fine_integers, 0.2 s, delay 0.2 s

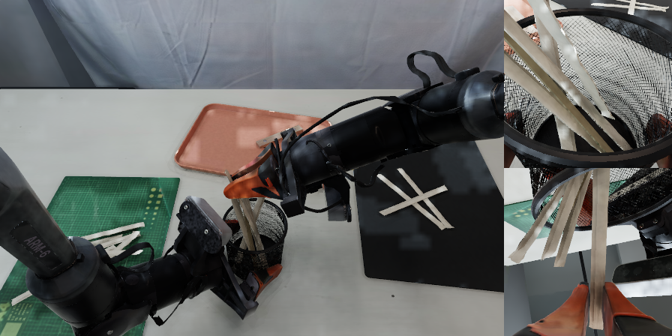R 278 5 151, -4 89 -45, -97 7 22, 6. L 256 -7 36, 56 -72 -42, -79 -61 0, 86. Camera -12 -14 483, 70 1 -72, 0 -100 -1
27795,492,15108,-14150,17423,11095,556,25563,-709,3595,20730,-10168,13307,8587

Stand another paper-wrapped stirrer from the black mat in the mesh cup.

27408,333,12394,-14107,17567,10975,2196,25573,-709,3610,20725,-10162,13315,7854
